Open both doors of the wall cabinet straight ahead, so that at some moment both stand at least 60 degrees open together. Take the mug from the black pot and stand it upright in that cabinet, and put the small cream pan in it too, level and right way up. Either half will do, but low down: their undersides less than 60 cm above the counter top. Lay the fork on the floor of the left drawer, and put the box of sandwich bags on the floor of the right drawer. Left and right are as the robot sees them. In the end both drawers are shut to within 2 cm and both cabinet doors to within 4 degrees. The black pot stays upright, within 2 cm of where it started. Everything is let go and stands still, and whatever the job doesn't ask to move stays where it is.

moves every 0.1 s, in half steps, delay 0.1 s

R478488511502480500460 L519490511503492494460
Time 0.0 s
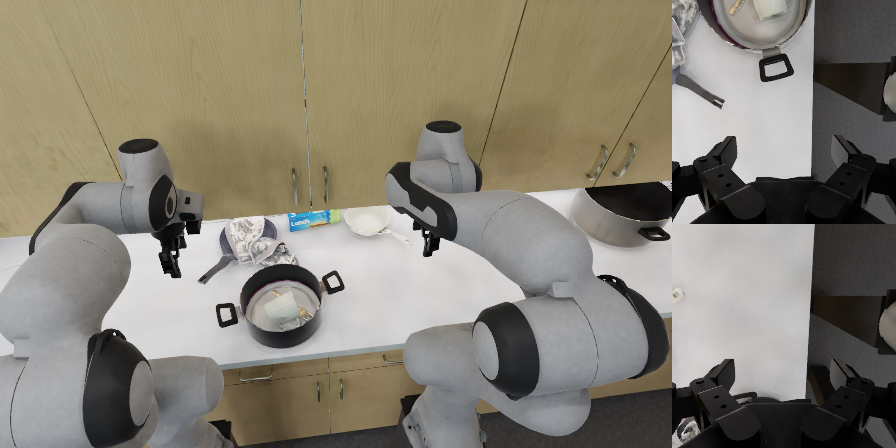C545 R556702429501600499514499401085e570616313 L409700413497600500510500401085e423616295

R459474521506460501460 L539482522508484489460
R437462530508442501460 L558474530510476483460
R427458534508434503460 L572470536511474481460
R422458536508432503474 L576468537511472479474
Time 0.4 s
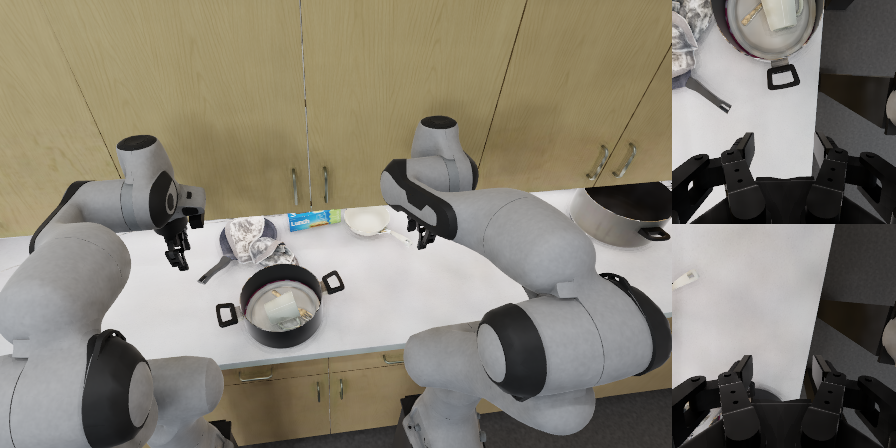C545 R551698432501600503532502405048e572616313 L413697415502600504517503402050e423616295

R424462538506430503487 L576468537511472479483
R426464540506430503500 L574470536511470479494
R426466542504430503500 L572470536511470479500
R425466544504430503500 L574472536511470479500
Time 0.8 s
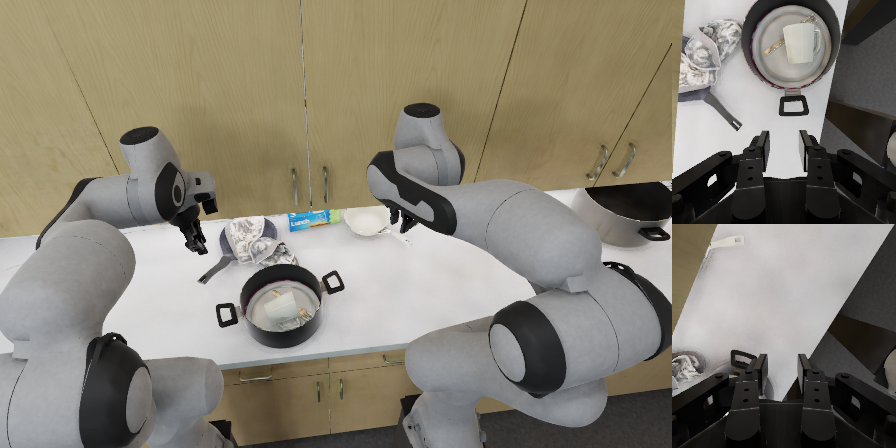C545 R540690436498600508562508422028e575615316 L423692421511599511531507405028e422616295

R425466544504432503500 L574470536511470479500
R427466545506432503500 L574470536511470479500
R428466543508432501500 L574470536511472479500
R430468539512432502500 L574470536511472479500
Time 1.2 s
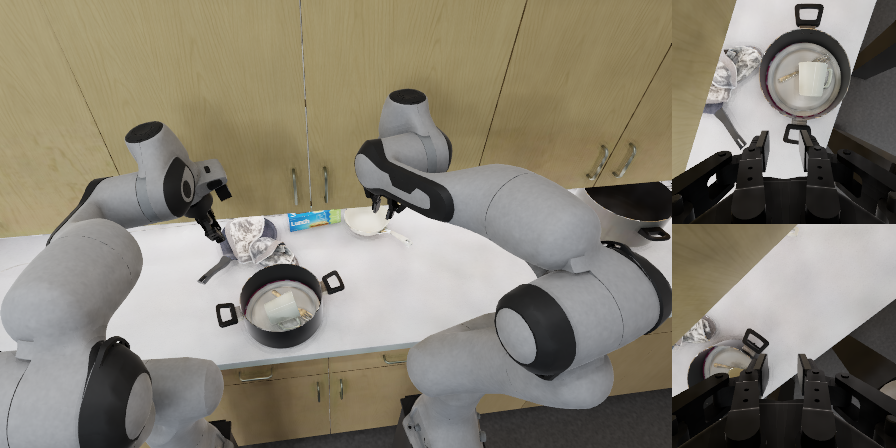C545 R530684441494599512585511449028e577613322 L433688426518596519545510411028e423616295

R433468535514432502500 L574470534511472479500
R437470532518434500500 L574470534511470477500
R442472528520434501500 L572470534511470477500
R446474525524436499500 L572470536509470477500
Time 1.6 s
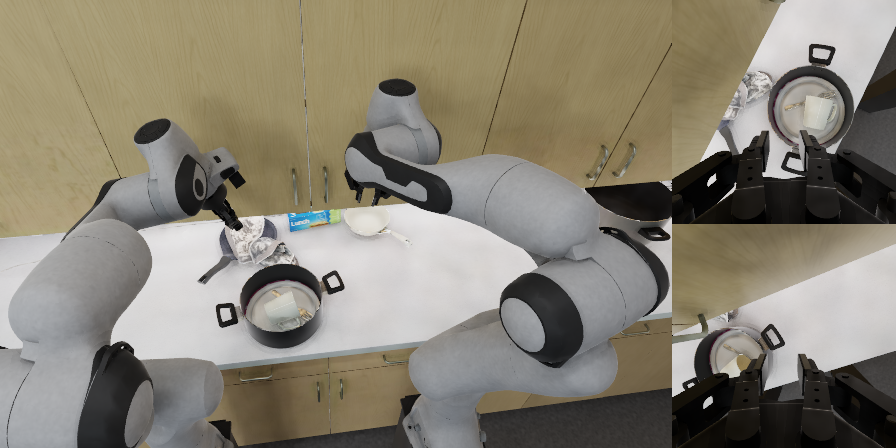C545 R520678446489598518597515481028e579612326 L443683432524593529558510419028e423616294

R450476523528438500500 L572470536509472479500
R457478518532440500500 L572470536509472479500
R464480513536440501500 L573470538509472479500
R471484506540442499500 L573472538509470477500
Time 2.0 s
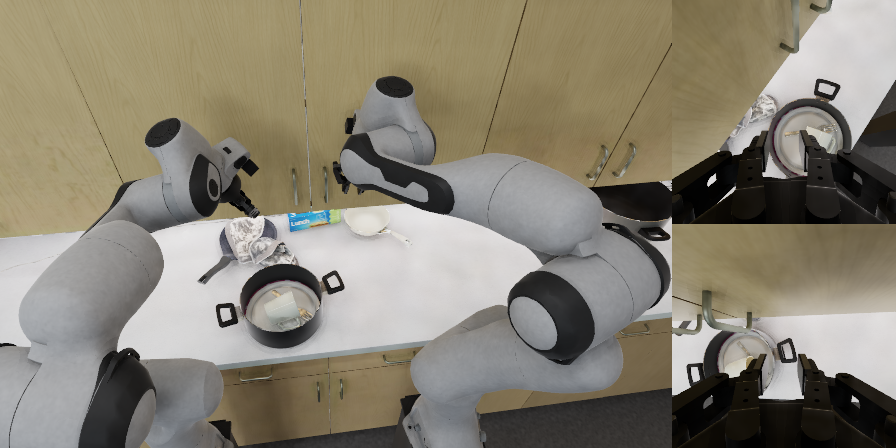C545 R511673450480594528598516514028e582612327 L452678437528588538569509428028e424616294

R476484499542442500500 L573472540509470477500
R477484493542444500500 L573474542509472477500
R477484489542444502500 L575476545509472477500
R477484489542444502500 L574476547509472477500
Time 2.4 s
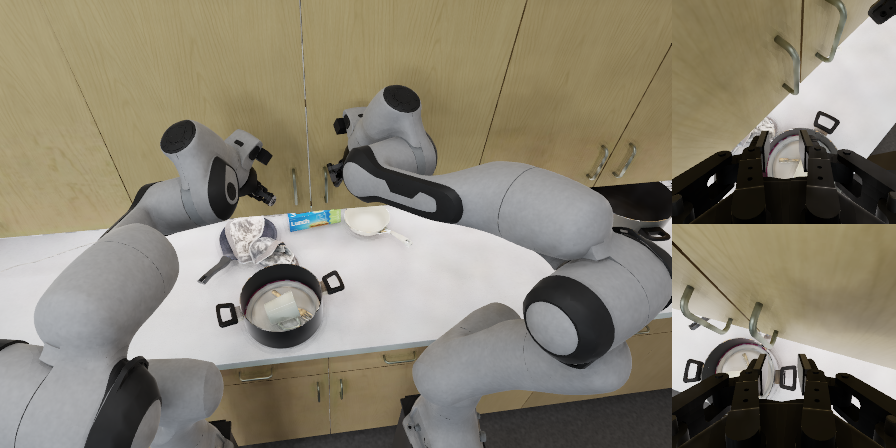C545 R506669453470586540589511544028e587614327 L462672441530582549580507440028e426617294

R475484491544442502500 L574478548507472477500
R486492488530458500500 L555488538502480482500
R494500487518474500500 L532498529500488488500
R502506486508488499500 L513504522497494494500
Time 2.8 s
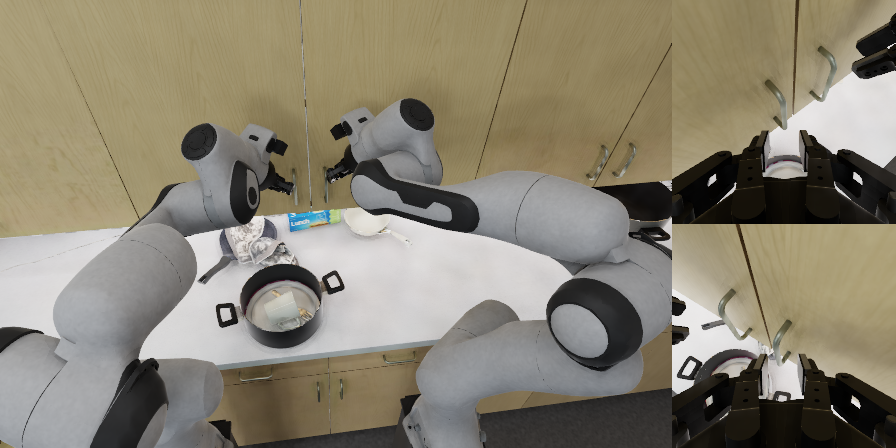C545 R502666453457578547576502565028e593616327 L471668445531577556586503449028e428616296

R504506488504494499500 L504506519497496495500
R503506490504496499500 L504506517497496495500
R503506490504496499500 L506506515497496495500
R503506490 L508506513
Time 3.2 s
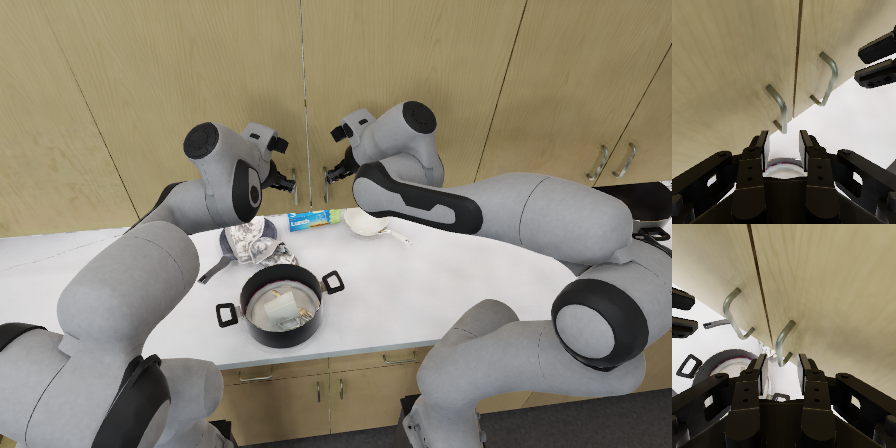C545 R502666453456577547574501567028e595616327 L471668446531577557587502451028e428616297

R503504490 L507506511
R503502494 L505502507
hold
hold
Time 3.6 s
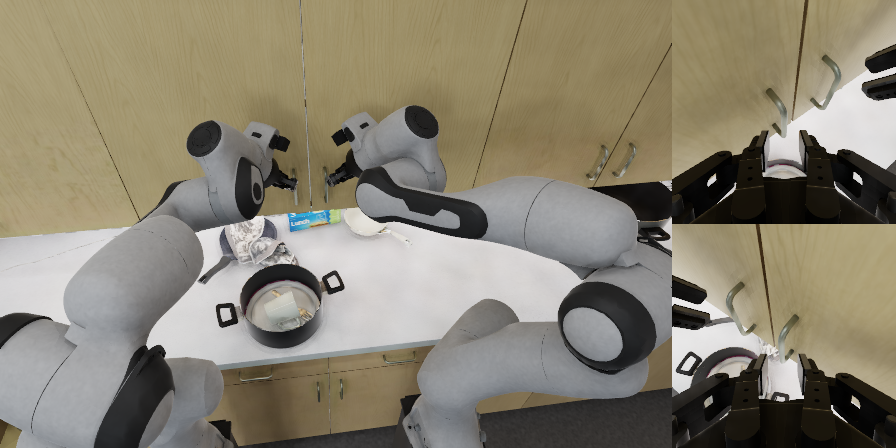C545 R502667451456576547573500568028e597617326 L472669448531577556588500452028e429615299

L499498496
L499498496
L497500495
L497500495
L497500495
L497500495
L497500495
L497500495
R490512511 L497500495
R483522520498500498500 L497500495
R474538527 L505518509
R467550534 L513536524502502500500
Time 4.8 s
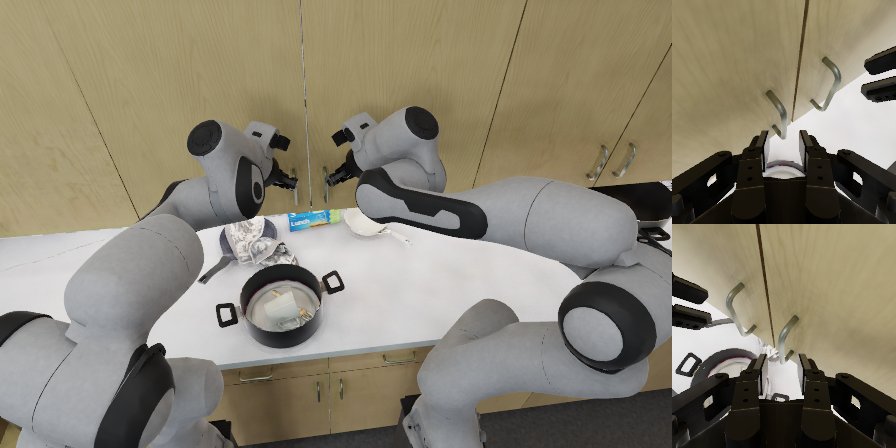C545 R502668452456576548573500568028e596617327 L473669448531577556588499452028e429615300

R467550534 L520548533
R471546532 L525560540
R478532525 L523554537
R485520520 L520544533
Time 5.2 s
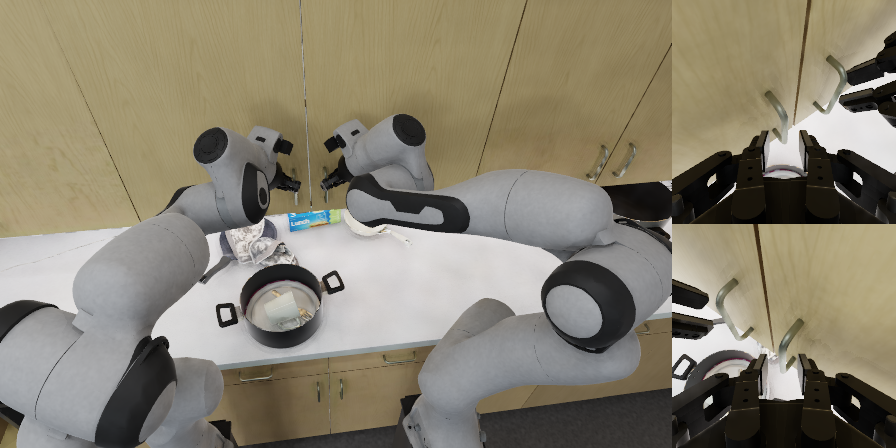C545 R498674455456577547573499568028e592614332 L474673451530576558588500453028e429614303

R490508513 L515528524
R493502509 L512514518
R495498509 L512506514
R495498509 L513504512
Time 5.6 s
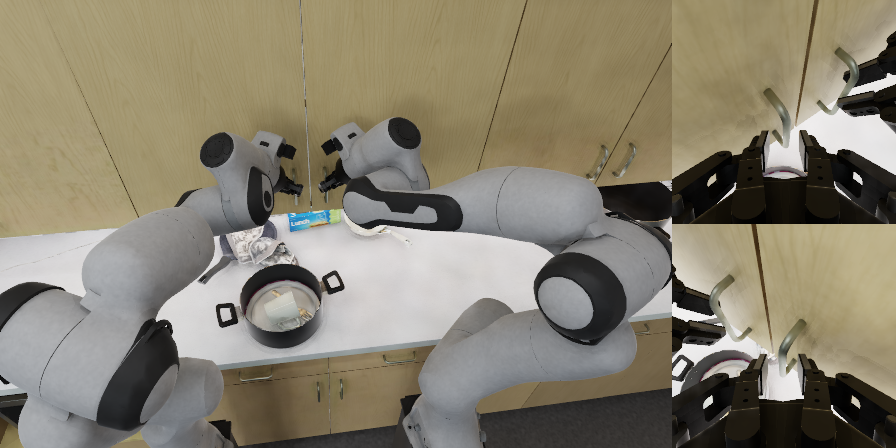C545 R497677456457577547573499568028e591613334 L475677453530576557588500453028e429612307

R495498507 L513504512
R495498507 L511504512
R495498507498502500472 L507504509500502500472
R495500507498502500472 L503502505500500500472
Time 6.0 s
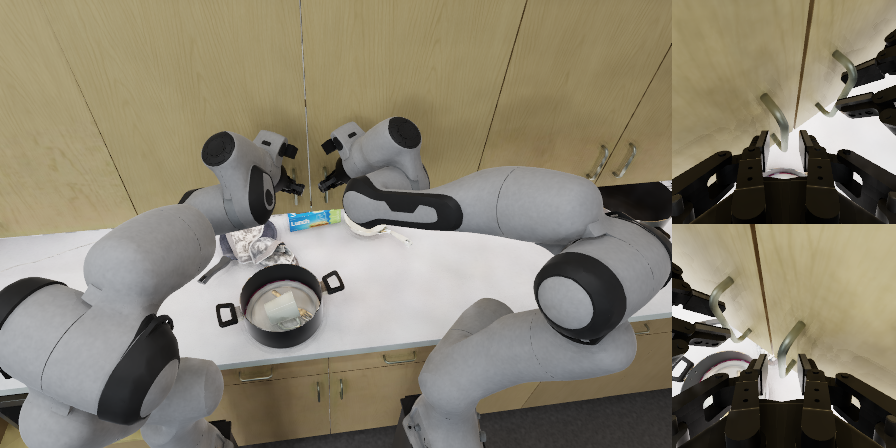C545 R497676457456577547573499568027e590613335 L476677454531576557587500451028e429612308

R495502503498500500474 L502500500500500500472
R498502502498500502488 L500498498500500500487
R506500503498502502492 L495496493500500500492
R506500503498502502492 L495496493500500500492
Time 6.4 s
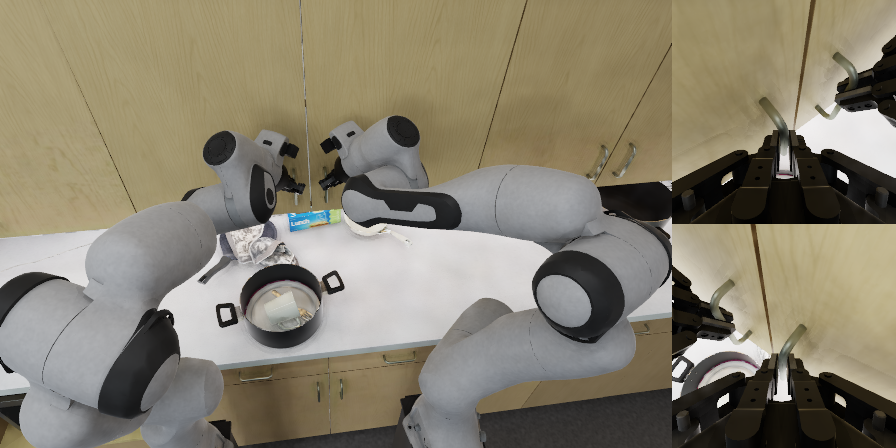C545 R496676457457577547573499569008e590613335 L476678455532576556587500451008e429611310

R506500503498502502492 L495496493500500500492
R506500503 L495496493
R506500503 L495496493
R506500503 L495496493
R506500503 L495496493
R508500487498498500492 L495496479500504500492
R512500473498492500492 L495496463500508500492
R520500444498484500492 L495496433500516502492
R528500415498476500492 L495496406500522502492
R543500375498464502492 L488496367502530502492
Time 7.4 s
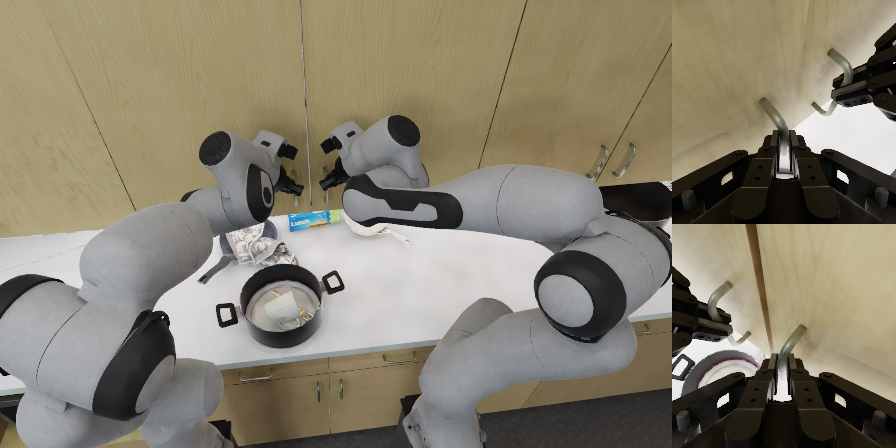C545 R496676456456577546571499570008e592614334 L476678453535576554585499447008e427612307

R558500342499456504492 L482496338502536502492
R572500324499452504492 L470496320502540500492
R585498318501450506492 L461496313502542500492
R597498323501450508492 L449496315504542499492
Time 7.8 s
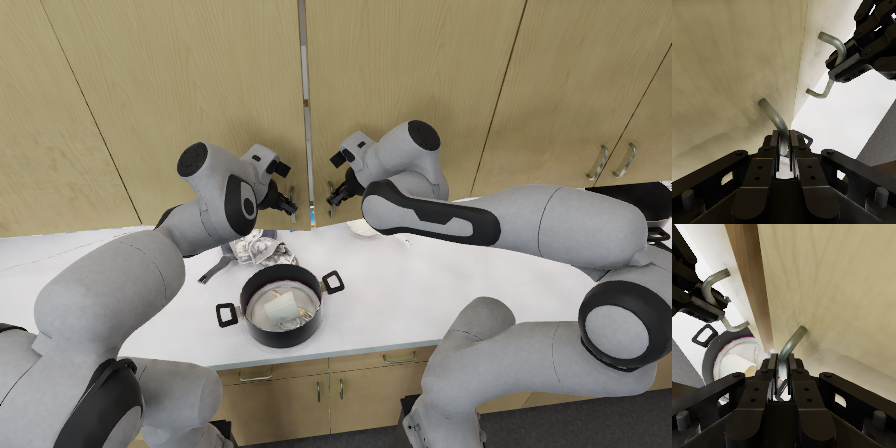C545 R501676440450579535557499582008e606623327 L475678435544577546573499431008e420617293

R604498333503452508492 L442496322504540499492
R612498346505454509492 L431498329504540499492
R617496356505456509492 L423498336504540499492
R621496369507458509492 L414498343504538501492
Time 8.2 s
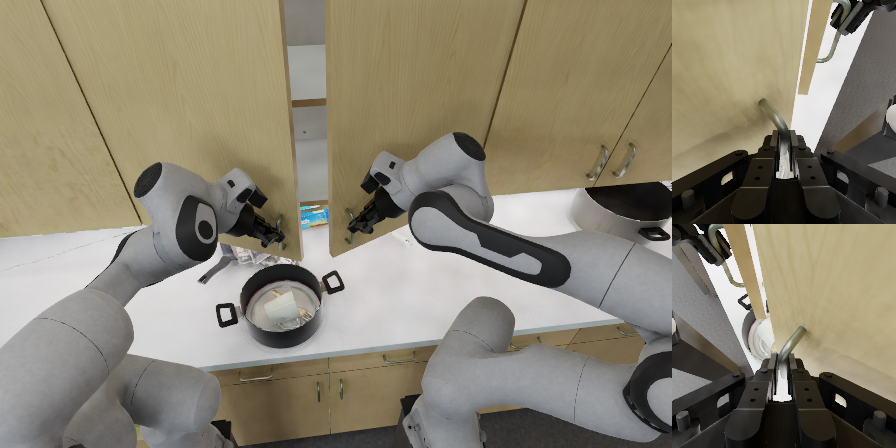C545 R514676417443580519533502594008e624645314 L468678411554577533554499416008e410632274

R626496378507460509491 L407498350504538499492e465666390
R630496391507462509491e497684401 L400498359504536499492
R633494399507462509491e475656406 L393498366504536499492
R637494410507462509491 L388498376504534499492
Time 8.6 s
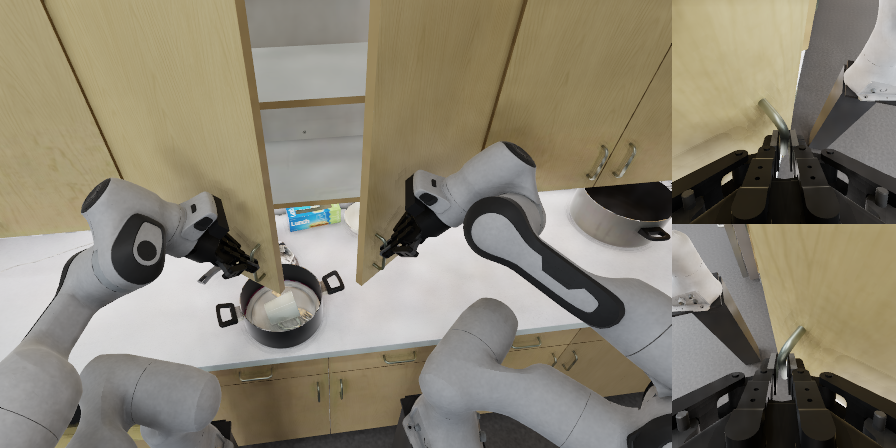C545 R531676399439579503510503599009e631670304 L456678390561577519532499405008e403650261

R640494418507462509491 L383498383504534499492
R639494430505462509491e459560442 L379498395504534501492e516572470
R638494438505464509491e464534455 L376498400502534502492e517544480
R624494452503468506491 L386498418501530504492
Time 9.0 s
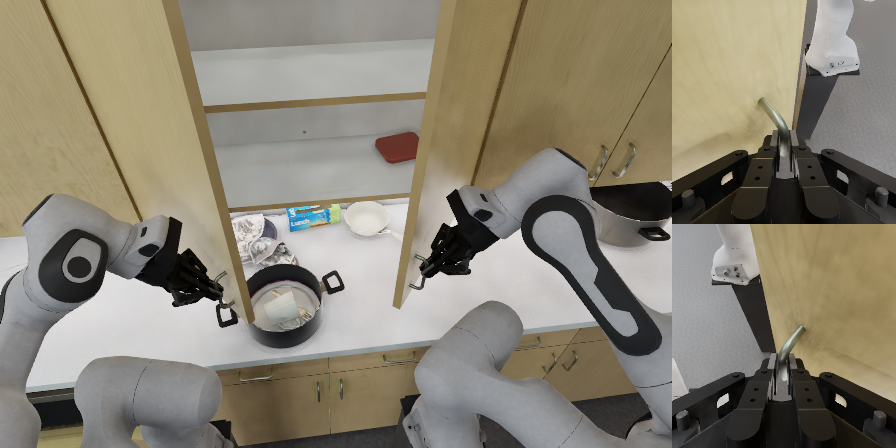C545 R551676386438578490487502599009e628683296 L440678373566575507510500401008e402663255

R610494465503474505491 L394498431499524506492
R584494477504480503491e478478481 L418498450499518506492e508492501
R560494486504484503491e475464478 L434498463499514506492e510484503
R535494495502492500492 L457498476497508506492
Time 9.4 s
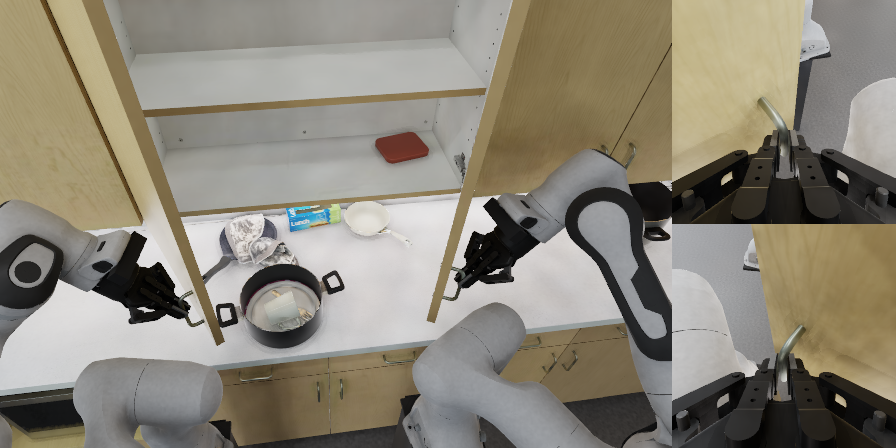C545 R566676380438576481472501596008e625685293 L427678364566575499496502400008e403665254

R520494499 L470498484497504506492
R510494501 L477498489497502506492
R506494503 L481498491
R504494503 L483498492497500506492
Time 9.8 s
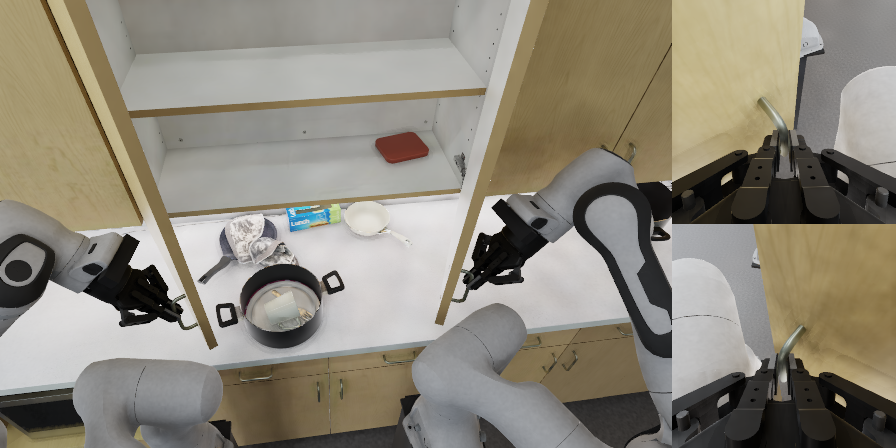C545 R569676379439576479468501595008e624682292 L425678362566575497493502400009e404663254

R504494503 L483498492497500506492
R504494503 L483498492497498506492
R504494503 L485498492
R504494503 L490498497
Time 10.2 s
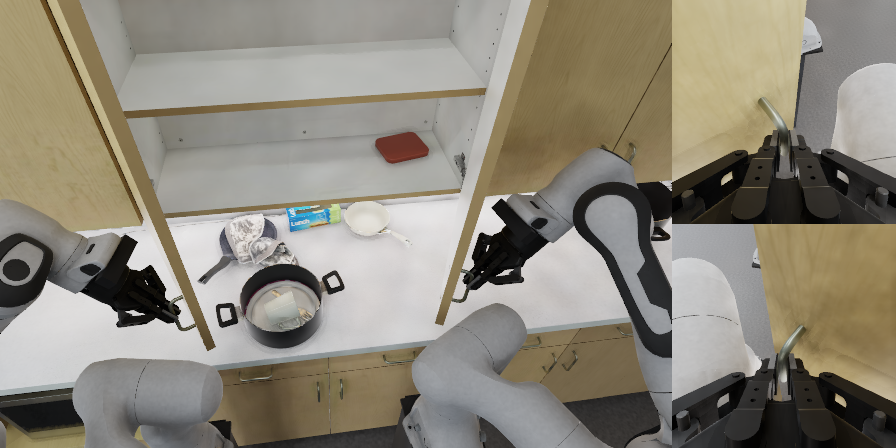C545 R569676379439576479468501595008e624682291 L424678362565576497493501400008e404663254

R504494503 L494498499
R504494503
R503494505
R503494505
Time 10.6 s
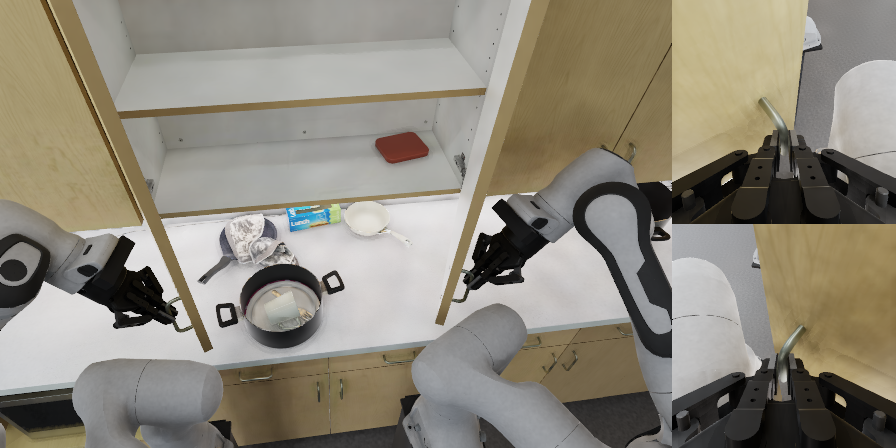C545 R570676379439576479468501595008e623681291 L423678361564576496493501400008e405663254

R503494505
R483494510502510498492
R464494515502516498492
R429494529502526498492e430444450
R398494540502536498492e411430439
R369494557502546498492
R358494567502550498492
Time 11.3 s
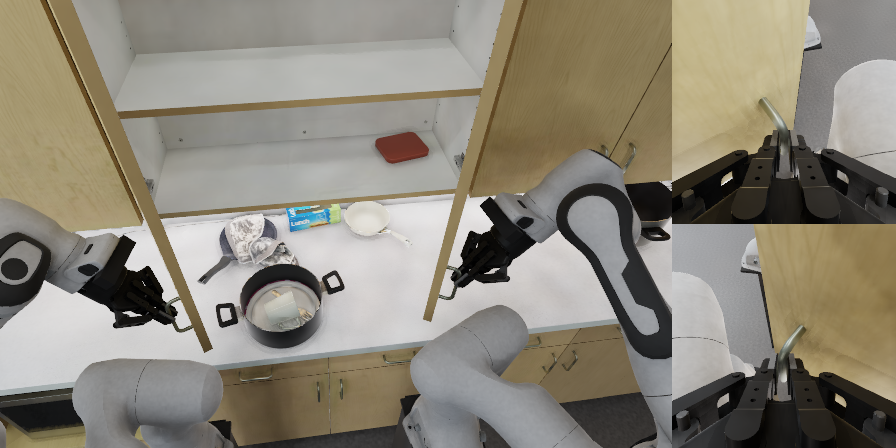C545 R561676381437576484476501597008e618677288 L423678361564577496493501400008e405662254

R358496579502552498492e414420464
R363496586502552498492e430420480
R372496594502552498492
R380496599502552498492
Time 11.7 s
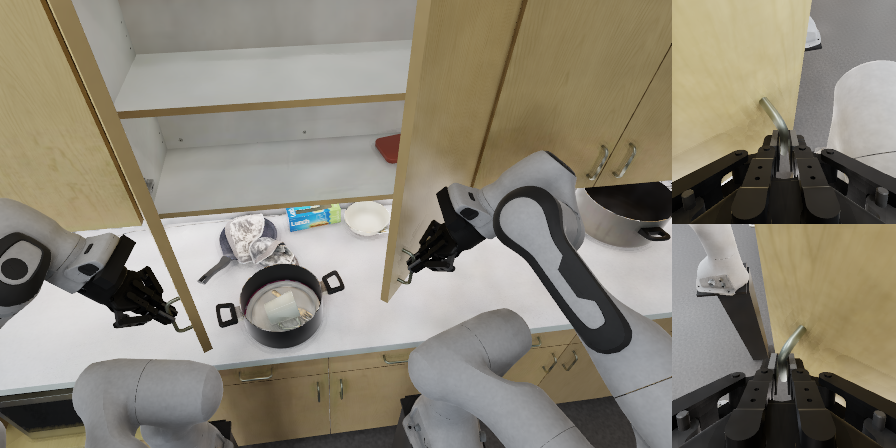C545 R539676392436577499500501600008e608666283 L423678361564577496494500400008e405662254

R389496606500550498492
R394496613500550498492
R399496619500550498492
R404496628500550498492
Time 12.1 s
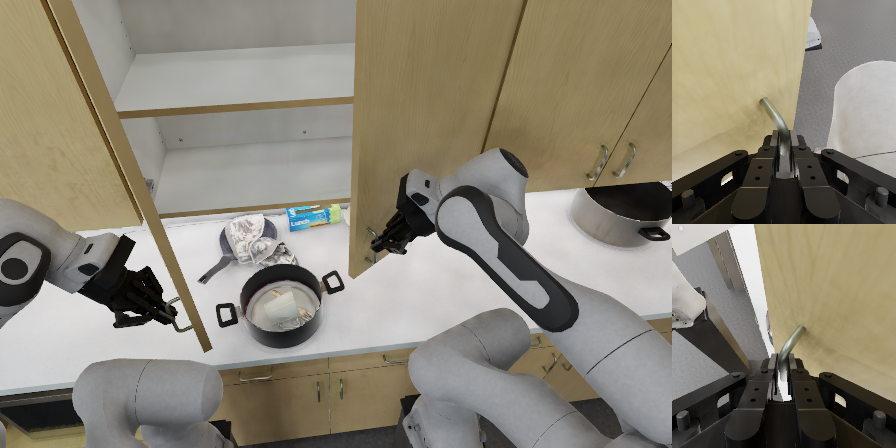C545 R522676407437576515524500597008e603651287 L423678361564577496494500400008e405662254

R414496629500546498492
R424496631498544498492
R434498626498542498492
R443498623498540498492
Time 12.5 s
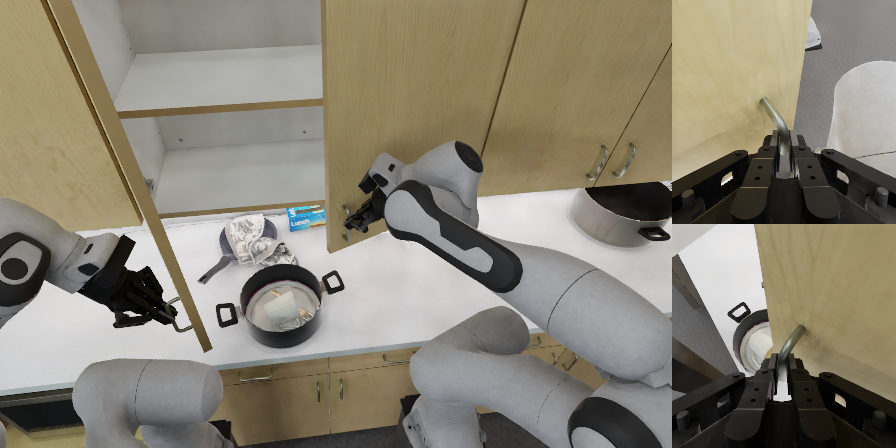C545 R508676424442576529545500589008e596633299 L423678361564577496494500400008e405662254

R454498615498536498492
R463498608498532498492
R473498595498530500492
R478498586500528500492
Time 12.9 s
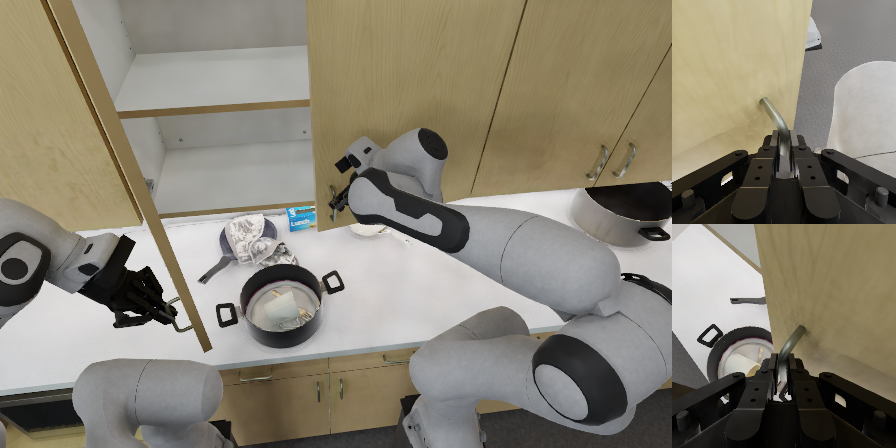C545 R500676441449577538560500580008e585619312 L423678361564577496494500400008e405662254

R486498573500524500492
R489500563500522500492
R495500550500518500492
R499500540500516500492
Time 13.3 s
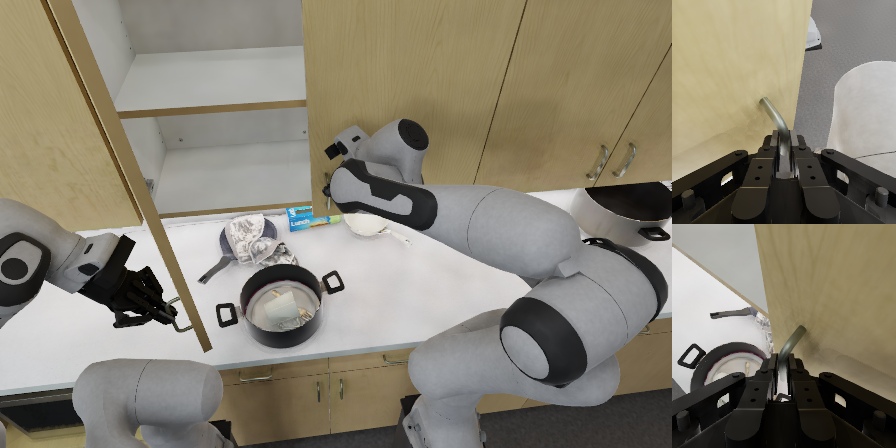C545 R497676452453577544568500573008e577613321 L423678361564577496494500400008e405662254

R500500526500512500492
R504500517500510498492
R505500507500506498492
R506500501
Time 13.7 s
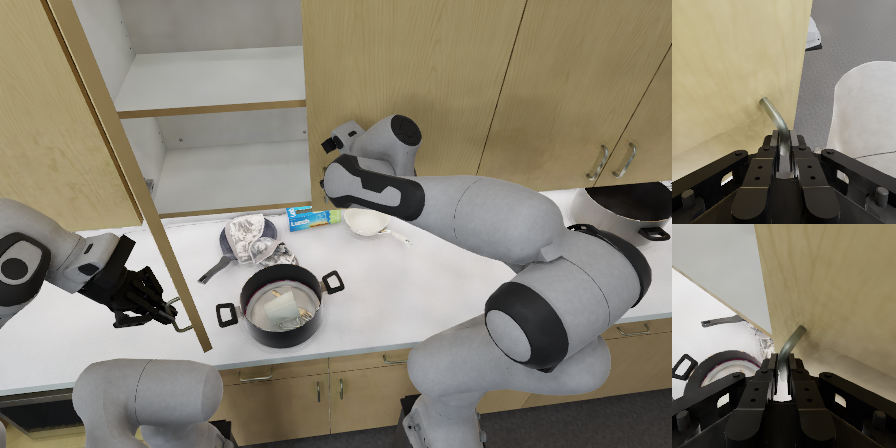C545 R496676457455577545571501570008e573612325 L423678361564577496494500400008e405662254

R508500497
R508500497
R508500497
R508500497
R508500497
R508500497
R508500497
R508500497
R508500497
R508500497
R508500497
R508500497500504498522
R508500497500504498522
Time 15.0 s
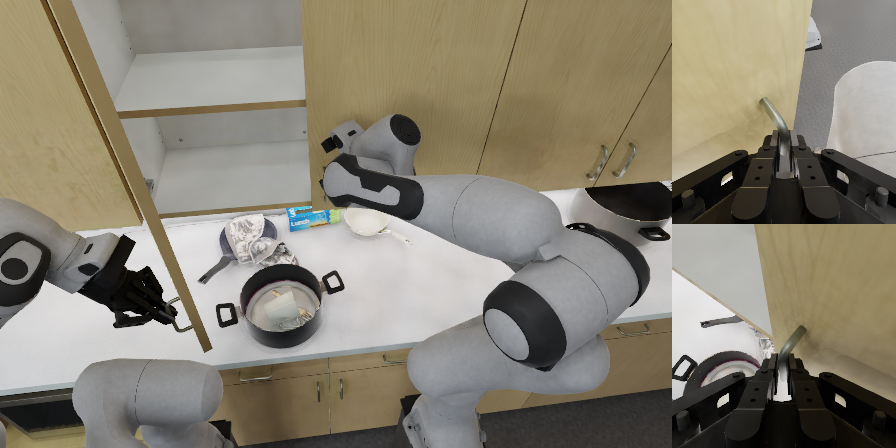C545 R496676457455577546571501570008e573612325 L423678361564577496494500400008e405662254

R508500497500504498522
R507498495500504498511
R505498495
R501498492
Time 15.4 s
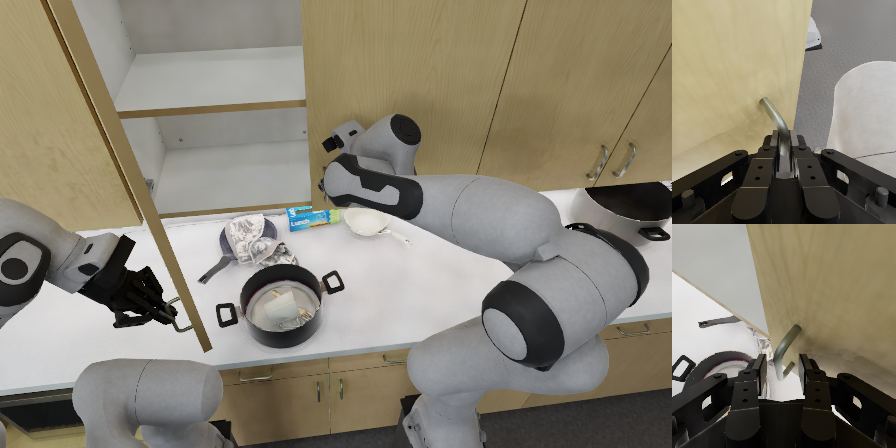C545 R497676458456577546572501569030e572612325 L423678361564577496494500400008e405662254

R501498492
R503496492
R505496495
R507496495
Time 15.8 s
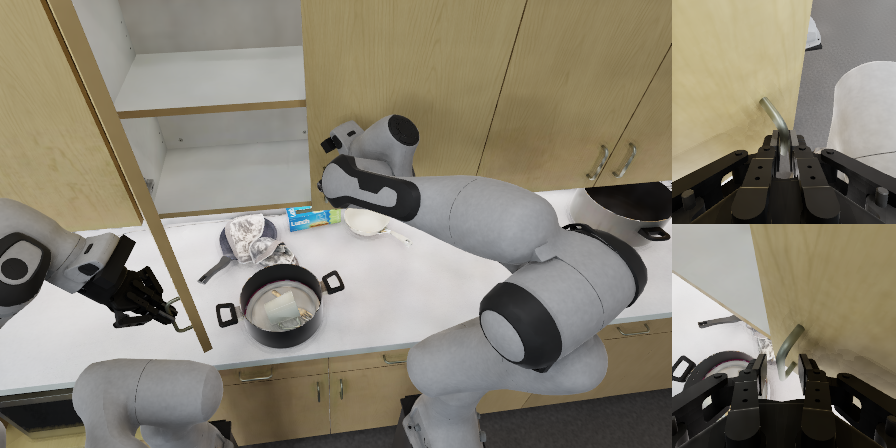C545 R496676457456577546573500569030e572612325 L423678361564577496494500400008e405662254

R505496495
R526492473
R545488454
R567502439499502494512
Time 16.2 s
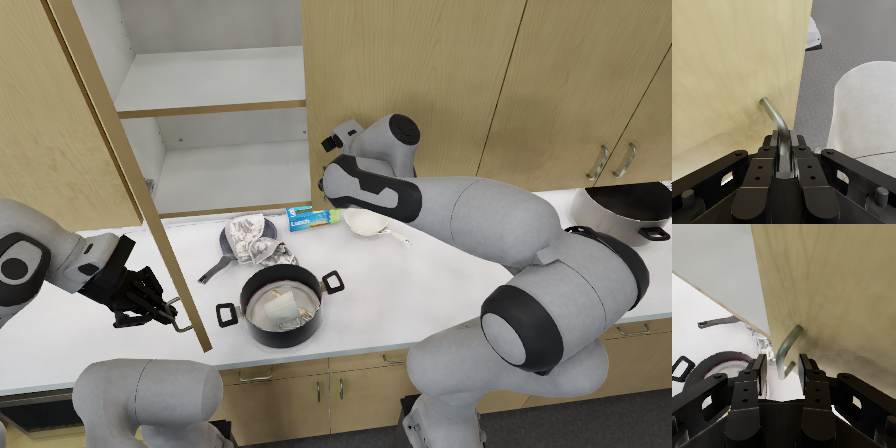C545 R497675457456577546573500569030e572612323 L423678361564577496494500400008e405662254

R584518433499502490512
R590566448497502479511
R589608466496500469500
R587642484493500463500
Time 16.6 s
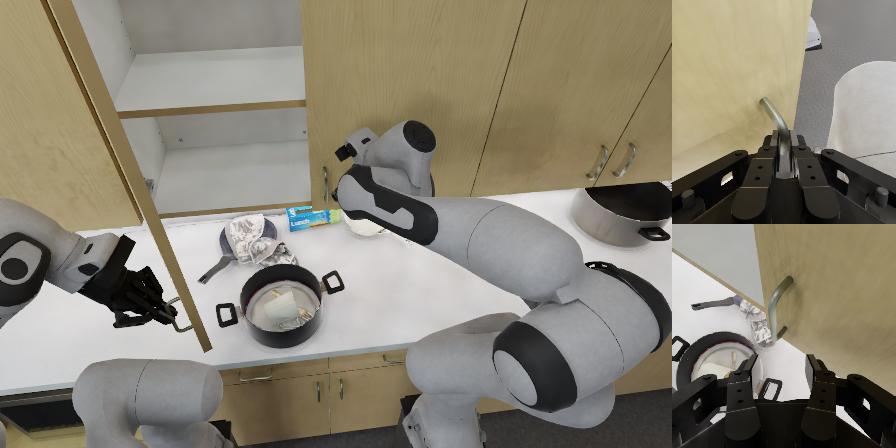C545 R508678449463580546573495568042e574616313 L423678361564577496494500400008e405662254

R579656495492498458500
R574658504494498459500
R571658512494496459500
R568658519493494461500
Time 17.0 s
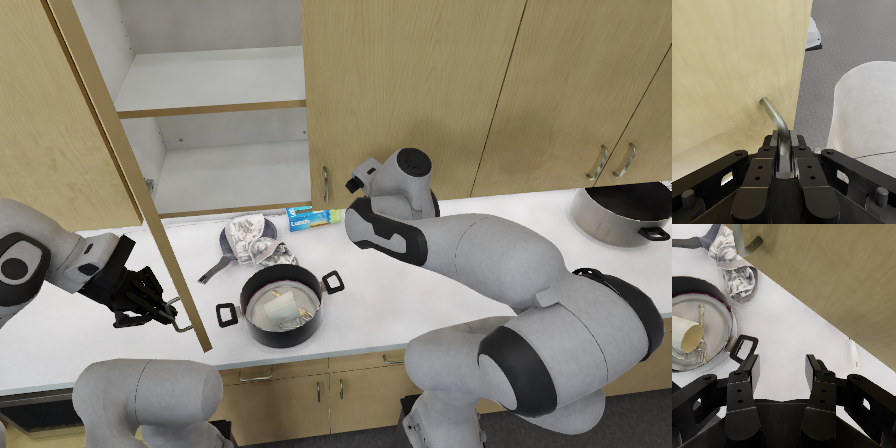C545 R522700446481588543572482567042e569616313 L423678361564577496494500400008e405662254

R565660523493494463500
R564658533494492471500
R561660539495490477500
R559658553497486490500
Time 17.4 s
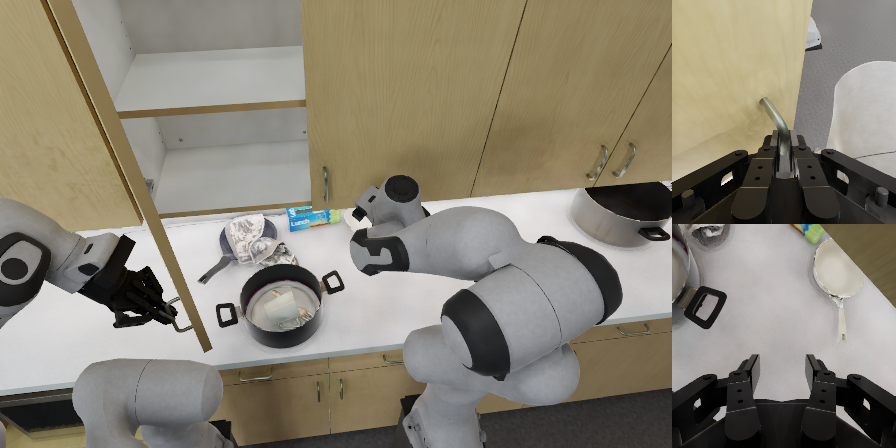C545 R534721448499591542565469569042e560612325 L423678361564577496494500400008e405662254

R556656562500484500500
R551646584504478519500
R545638601507474535500e625534798
R538622618511474552500
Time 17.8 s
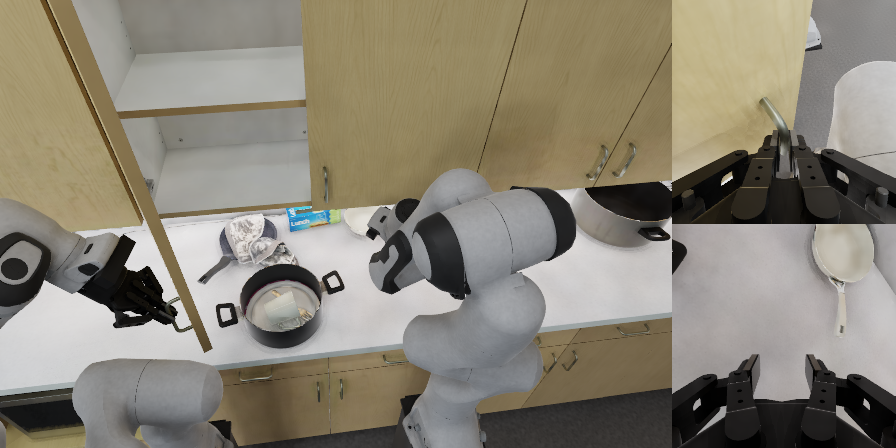C545 R545740455500590544558464573042e558610352 L423678361564577496494500400008e405662254

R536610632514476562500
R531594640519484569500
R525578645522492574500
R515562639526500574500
